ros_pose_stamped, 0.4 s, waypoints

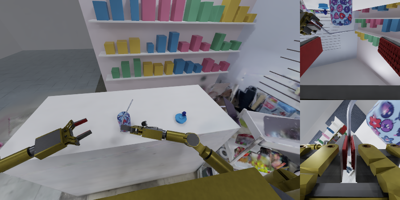R 388 65 1127, 34 94 -1, 62 -23 -75, 5. L 417 243 1141, 47 -88 1, 88 47 0, 81. Base. Head -10 42. Camera 60 -10 1590, 75 -13 -65, -16 -99 2
right_pose: {position: {x: 0.3882, y: 0.0654, z: 1.1269}, orientation: {x: -0.697, y: -0.133, z: -0.359, w: 0.606}}
right_gripper: {position: 0.0048}
left_pose: {position: {x: 0.4171, y: 0.2435, z: 1.1412}, orientation: {x: 0.363, y: 0.604, z: -0.365, w: 0.608}}
left_gripper: {position: 0.0809}
base: {forward: 0.0000, left: 0.0000, turn_left: 0.000}
head: {pan: -0.173, tilt: 0.730}

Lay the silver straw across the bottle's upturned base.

right_pose: {position: {x: 0.3966, y: 0.0875, z: 1.1092}, orientation: {x: -0.695, y: -0.136, z: -0.363, w: 0.605}}
right_gripper: {position: 0.0000}
left_pose: {position: {x: 0.4171, y: 0.2435, z: 1.1412}, orientation: {x: 0.362, y: 0.605, z: -0.365, w: 0.609}}
left_gripper: {position: 0.0830}
base: {forward: 0.0000, left: 0.0000, turn_left: 0.001}
head: {pan: -0.172, tilt: 0.728}
